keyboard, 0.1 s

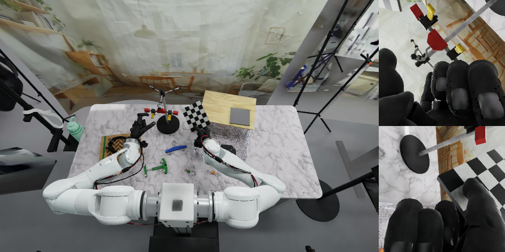R 31 1030 629, -55 -21 81, -31 -85 -43, 6, tips 10 -133 189, 20 -140 179, 11 -119 113, 15 -111 103, 21 -115 96. L -224 962 623, 84 13 53, -54 10 84, 59, tips -47 120 204, -37 186 204, -11 118 119, -7 115 105, 2 117 92. Camera 1289, -1 85 52, 100 1 0

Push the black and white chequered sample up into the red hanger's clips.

R> a10 f1 s2 i2 q2 l3 x6 L> z2
